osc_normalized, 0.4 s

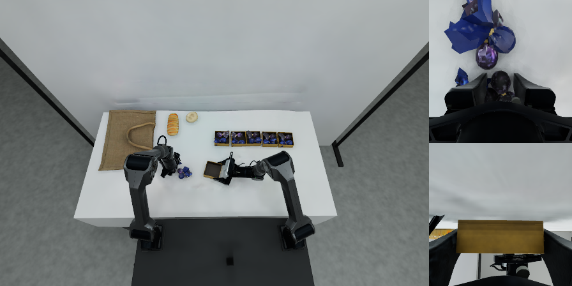R 326 11 23, 23 85 -48, -97 25 -1, 85. L 334 255 16, -1 1 -100, -87 49 1, 39. Camera -116 29 1141, 48 0 -88, 0 -100 0

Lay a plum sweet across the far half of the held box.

[0.001, 0.004, 0.001, 0.000, 0.000, 0.000, -0.66, 0.007, -0.014, 0.021, -0.001, -0.014, -0.009, 0.58]
